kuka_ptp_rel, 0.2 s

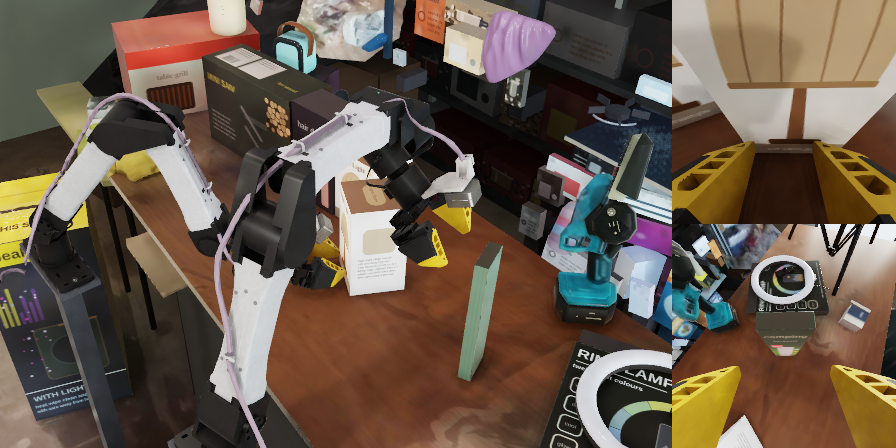R joints 13 113 114 -84 45 80, 409 -329 242, 25 -66 -71, -93 -37 0, 90. L joints -48 131 60 50 -18 -7, 405 -60 35, 83 -45 -34, -48 -88 -1, 57. Camera -256 -856 884, 52 62 -59, 77 -64 0

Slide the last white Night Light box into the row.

R: PTP_REL {A1 -0.02, A2 -0.17, A3 -0.16, A4 0.09, A5 0.08, A6 -0.01}
R: GRIP(90.2)
L: PTP_REL {A1 -0.95, A2 1.14, A3 3.30, A4 -3.15, A5 -5.83, A6 -2.42}
L: GRIP(56.1)
